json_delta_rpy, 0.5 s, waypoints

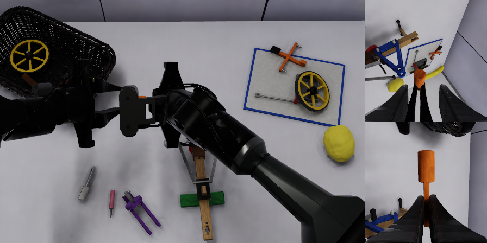R 394 60 197, 52 32 -79, 83 1 56, 4. L 380 134 225, 43 -64 -64, 85 4 53, 30. Camera 28 14 931, 40 0 -92, 1 -100 0

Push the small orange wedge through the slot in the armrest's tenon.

{"right": {"position": {"x": 0.4, "y": -0.2, "z": 0.3}, "grip": 0.00}, "left": {"position": {"x": 13.2, "y": -31.2, "z": -31.2}, "rotation": {"roll": 0.7, "pitch": 0.2, "yaw": -1.0}, "grip": 0.31}}
